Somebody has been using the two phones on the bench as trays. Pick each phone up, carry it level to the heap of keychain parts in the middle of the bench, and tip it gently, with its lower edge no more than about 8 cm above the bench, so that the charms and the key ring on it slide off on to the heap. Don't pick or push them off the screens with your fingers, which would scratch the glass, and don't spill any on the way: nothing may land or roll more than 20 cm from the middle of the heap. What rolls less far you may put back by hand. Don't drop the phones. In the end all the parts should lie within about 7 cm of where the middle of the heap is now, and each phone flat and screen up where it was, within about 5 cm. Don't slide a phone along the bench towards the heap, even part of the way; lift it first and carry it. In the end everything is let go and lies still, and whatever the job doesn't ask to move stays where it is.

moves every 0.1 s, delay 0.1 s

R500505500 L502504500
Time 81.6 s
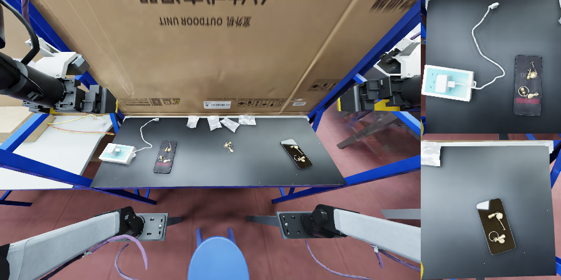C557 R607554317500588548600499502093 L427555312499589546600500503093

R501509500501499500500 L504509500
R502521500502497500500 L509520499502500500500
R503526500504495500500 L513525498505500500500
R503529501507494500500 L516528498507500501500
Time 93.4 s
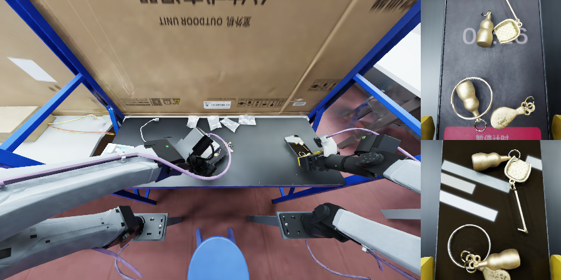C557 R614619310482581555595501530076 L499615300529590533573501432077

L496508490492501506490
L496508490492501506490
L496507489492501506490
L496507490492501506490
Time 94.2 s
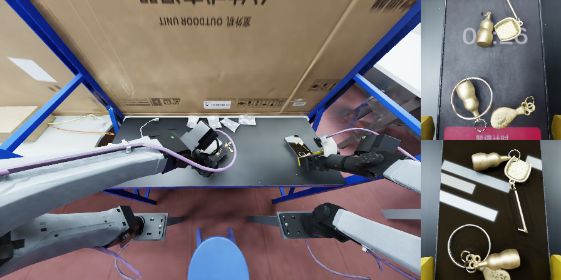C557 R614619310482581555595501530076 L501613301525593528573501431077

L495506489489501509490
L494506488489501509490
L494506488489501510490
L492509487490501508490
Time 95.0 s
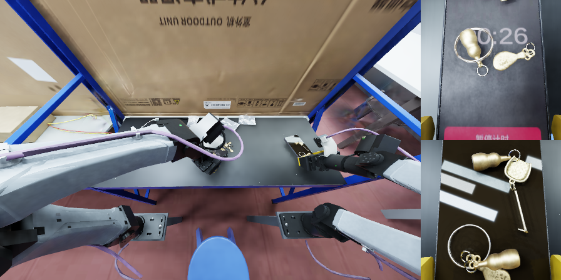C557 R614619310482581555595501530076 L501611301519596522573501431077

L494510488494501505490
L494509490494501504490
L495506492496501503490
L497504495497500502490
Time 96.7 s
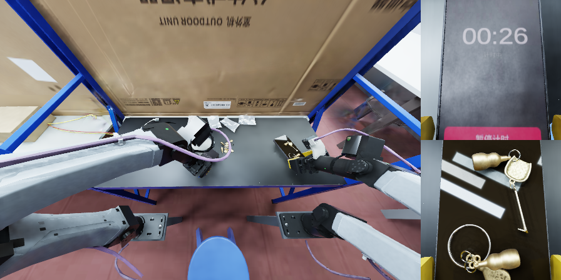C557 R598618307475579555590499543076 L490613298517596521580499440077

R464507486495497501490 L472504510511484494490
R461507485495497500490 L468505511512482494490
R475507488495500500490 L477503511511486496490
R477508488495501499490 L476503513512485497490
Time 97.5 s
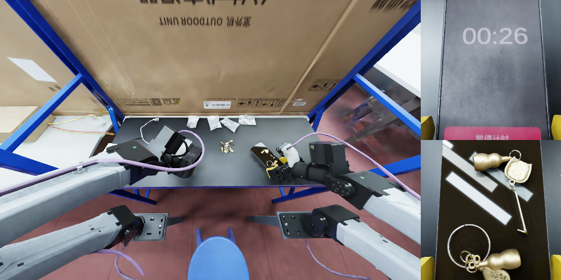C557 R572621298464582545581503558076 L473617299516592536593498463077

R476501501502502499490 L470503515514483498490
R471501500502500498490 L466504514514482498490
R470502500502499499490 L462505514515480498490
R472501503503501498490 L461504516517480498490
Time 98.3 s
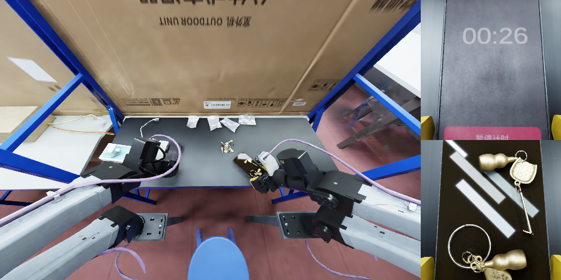C557 R556622293462585538576505565076 L455622301506585551600498491077

R496483516499504494490 L486504513511492501490
R501490510496503491490 L490506512510493501490
R504497505494502490490 L492509511509494501490
R506499503494502490490 L493511510508495501490
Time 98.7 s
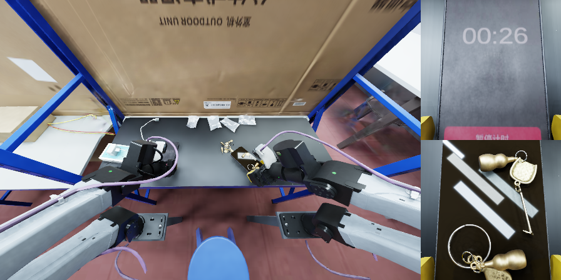C557 R554619296465587535577505564076 L454625301505584554600498493077

R505499503495502491490 L493509509508495501490
R505499503496502491490 L492507508508495501490
R505498504497502492490 L492506505506495502490
R505498504497501492490 L492505503505495502490
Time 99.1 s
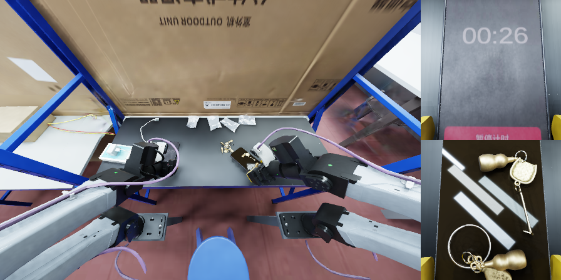C557 R554619296468589531577505564076 L455626303506582556600498493077

R505497504498501492490 L491505503504495502490
R504497504498501493490 L491505502504495502490
R505496504498501493490 L491505501504495502490
R505497504497501492490 L491505500504495502490
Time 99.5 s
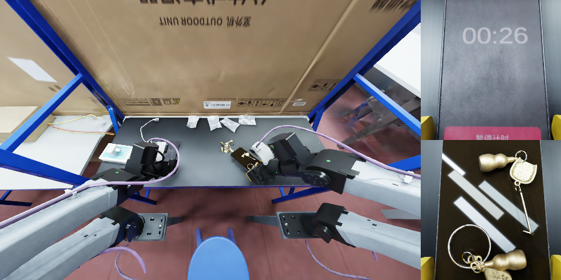C557 R553618296470591529577505564076 L454627304505581558600498494077

R505497504497501492490 L492504500503496502490
R505497504497501492490 L494502500502497501490
R506497503497501492490 L496502499501498501517
R506497503497501492490 L497502498500499501517
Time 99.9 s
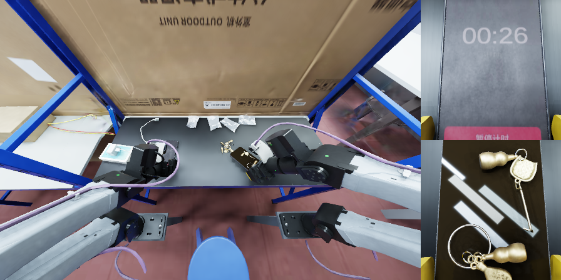C557 R553616297472592527577505564076 L453627304502580560600500497085

R506497503497501492490 L498494498499499500514
R506497503497501492490 L500484500
R506497503496501491490 L501470499
R506497503496501491490 L502459498
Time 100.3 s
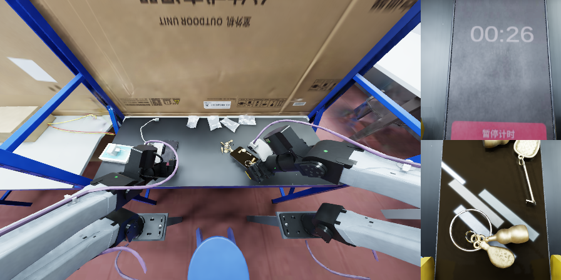C557 R553615297474593525577505563076 L452625303501579561600500498092

R506498502496501491490 L502461498
R507499501497501492490 L501468492496501501500
R507499501496501492490 L500477487493502502500
R507500501496501491490 L500479487493502502500
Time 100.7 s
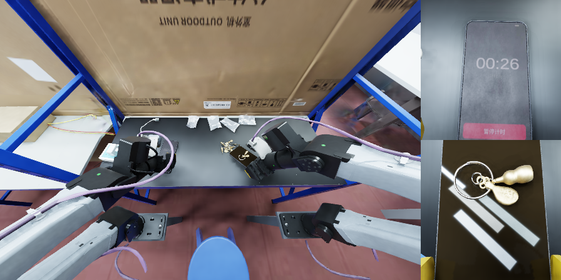C557 R552614298476595522577505563076 L452612304501578563600499499092

R507499501497501492490 L501478491495502501500
R507500501497501492490 L502480492496502501500
R508500500497501492490 L502485492496502501500
R508500500497501492490 L502486493497502501500
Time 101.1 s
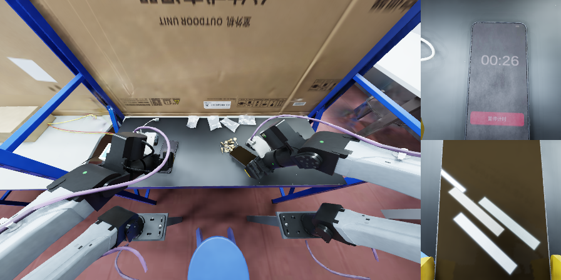C557 R552614298477595521577505563076 L451608303500579561600500500092

R508500500497501492490 L503486494498502500500
R508500500496501492490 L504484495
R508500500496501491490 L505482496
R508500500496501491490 L505481497499503500500
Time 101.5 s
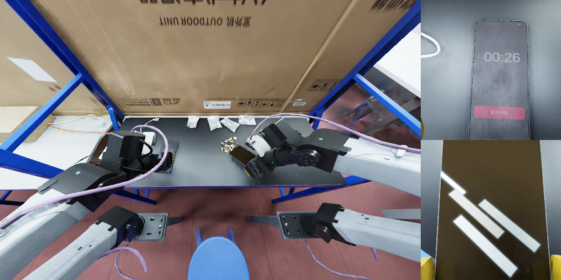C557 R551613299478596519577505563076 L451606302500579561600500500092

R508501499496501492490 L504485497498503500500
R509502499497500492490 L504489497498503500500
R509503499497500492490 L504492497498503500500
R509503499498500492490 L504492497499503500500
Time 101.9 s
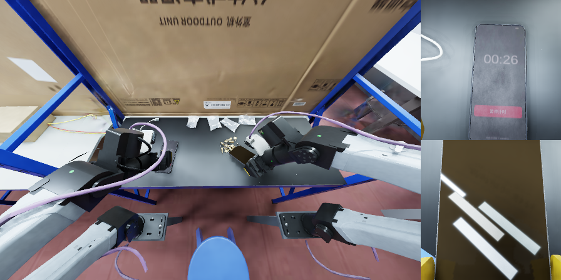C557 R551612299479596518577505563076 L451604302500580561600500500092

R509502499498500493490 L504492498
R508502499499500494490 L504491498
R506501499499500495490 L504492498
R504501499499500497490 L504495498
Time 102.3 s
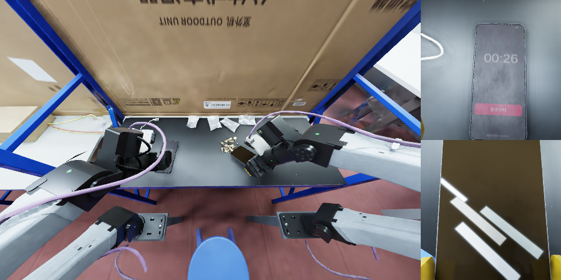C557 R553613299484597517578502562076 L451603302500580560600500500092

R502501499 L503499498
L502501499
hold
L502500500
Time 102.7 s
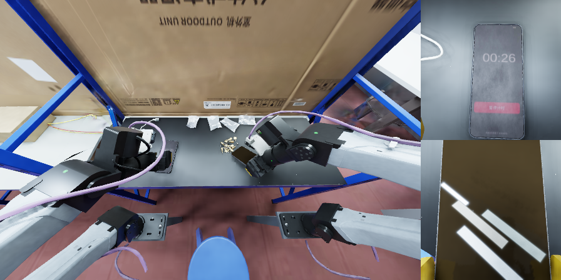C557 R554613299486598516578501562076 L452602301500580560600500499092

L502500501
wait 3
R504499501501501501490
R509498501
R522497504504504503490
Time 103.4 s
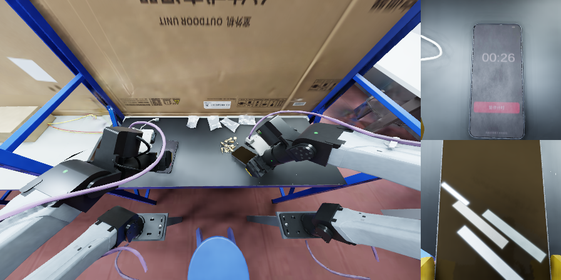C557 R554613299486598516578501563076 L452603301501580560600500498092

R534497505506506504490
R543500505507508505490
R541503507508507506490
R535505508508505507490
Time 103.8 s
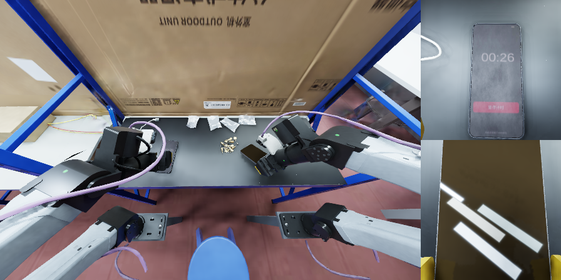C557 R568613300487596523584499554075 L452603301501580560600500498092

R533506510509504508490
R532506512511503508490
R534506514512503508490
R522503513511500507490
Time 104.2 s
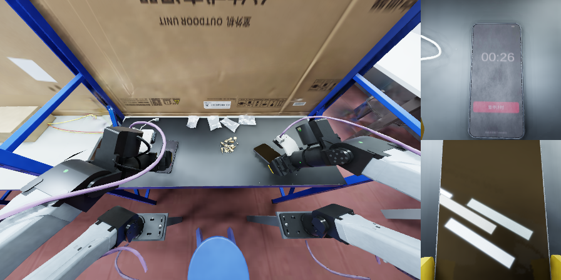C557 R583616301486595529590500544076 L452603301501580560600500498092

R522502514512500507490
R524502515514500508490
R533504516515503508490
R524502515513501506490
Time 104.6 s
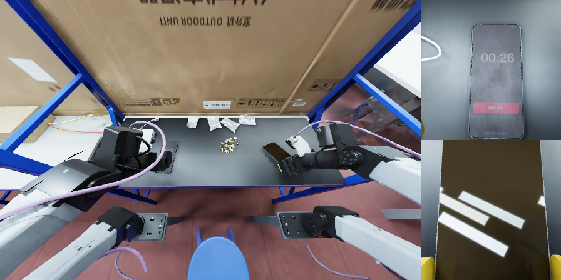C557 R593618303485593535592501538076 L452603302501580560600500498092

R522500516514499506490
R525501518515499506490
R529505516514501506490
R530506516514501505490
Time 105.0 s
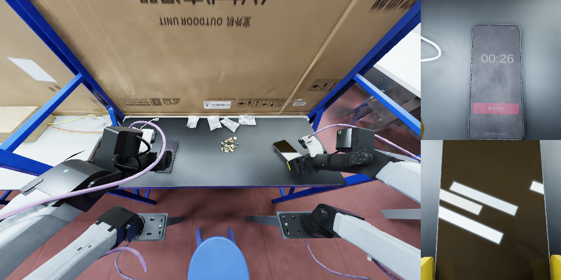C557 R604620305485589543595501532076 L452602302501580560600500498092

R529504517515500505490
R523504516515499505490
R516504515514498504490
R504505513512496503490
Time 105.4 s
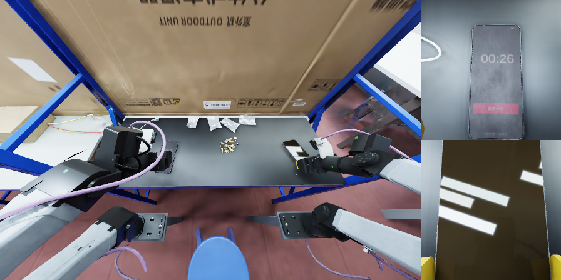C557 R614623307485586549596501527076 L452602302501580560600500498092

R498507511510496503490
R495509509509496503490
R495510508508497503490
R496508508507498503490
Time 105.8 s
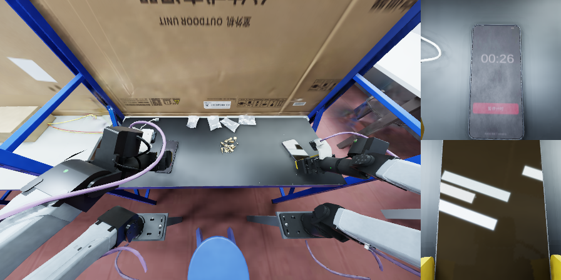C557 R614626308484585550596501529076 L452602302501580560600500498092

R497505508507498503490
R497504505506499502490
R495504503505499503490
R495503501504499503490
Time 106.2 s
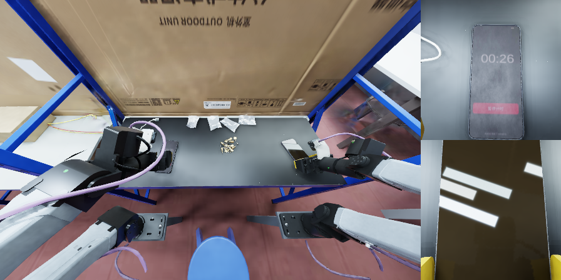C557 R615627310484583553595500530076 L452602302501580560600500498092

R495503501504499503490
R495503501504499503490
R495503501503499503490
R496502500503499503490
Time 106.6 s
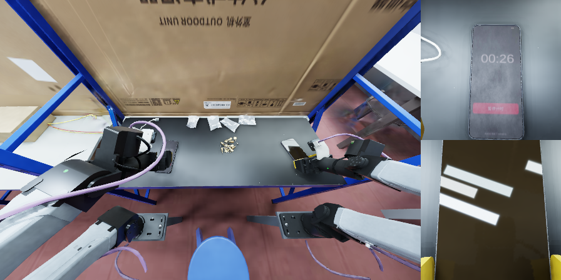C557 R614628310483582554595500531076 L452602302501580560600500498092

R497502500502500503490
R498501500501500502519
R499499501501500501519
R500492500500500500515
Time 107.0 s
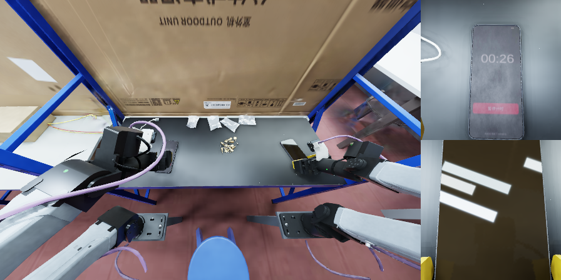C557 R614628310481580556595501531093 L452602302501580560600500498092

R500486499
R501468497
R501452496
R501442493
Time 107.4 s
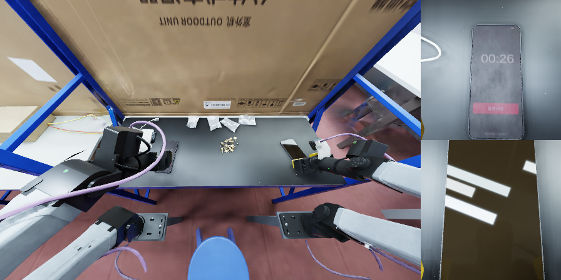C557 R615618312483578560595497531093 L452602302501580560600500498092

R498445486495500502500
R494461481492500504500
R492473479491500505500
R491487481492500505500
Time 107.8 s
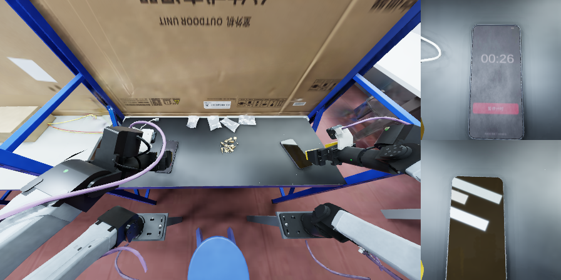C557 R616604311483578560595498531093 L452602302501580560600500498092

R492494484493500504500
R494496489495500502500
R496495492497500501500
R497494494
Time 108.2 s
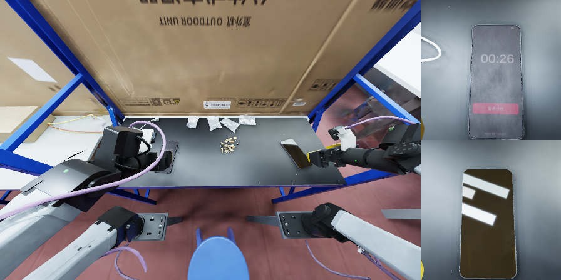C557 R615605309481580557595501531093 L452602302501580560600500498092

R497493494
R498494495
R499496496
R500500497
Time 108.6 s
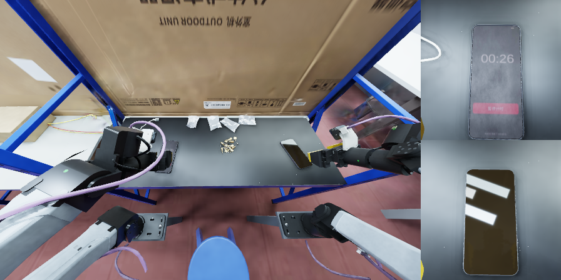C557 R614603308481580557595501531093 L452602302501580560600500498092

R500501498
hold
hold
hold
